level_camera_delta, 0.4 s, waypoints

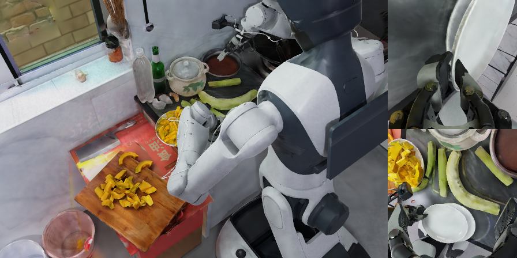R 136 1061 1175, -47 88 5, 58 26 78, 121. L 153 1258 931, 59 74 31, 65 -67 36, 3. Camera 1326, 0 80 60, 100 0 0

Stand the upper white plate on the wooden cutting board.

R500500500500500500500 L494475498507500488497
